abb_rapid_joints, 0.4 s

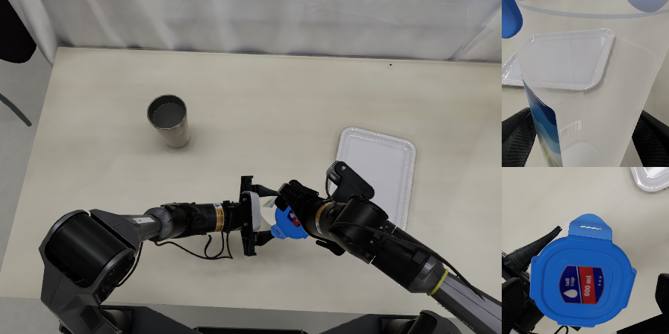R joints 50 79 -63 -8 62 90, 212 -82 218, 27 17 -95, -56 -77 -30, 98. L joints -34 110 -36 54 -52 0, 240 -36 108, 20 -89 -42, -95 -7 -29, 73. Camera 52 18 912, 34 1 -94, 3 -100 0
T_ROB_R: MoveAbsJ [50.2,78.6,-63.3,-8.5,62.0,90.1], vmax, fine, tool0;
T_ROB_R: g_MoveTo 98.2;
T_ROB_L: MoveAbsJ [-33.8,109.7,-35.8,53.5,-51.6,-0.2], vmax, fine, tool0;
T_ROB_L: g_MoveTo 72.7;

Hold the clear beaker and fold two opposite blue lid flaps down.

T_ROB_R: MoveAbsJ [51.4,77.3,-63.5,-8.9,61.5,35.0], vmax, fine, tool0;
T_ROB_R: g_MoveTo 99.4;
T_ROB_L: MoveAbsJ [-33.8,109.8,-35.8,53.5,-51.6,-0.2], vmax, fine, tool0;
T_ROB_L: g_MoveTo 54.5;
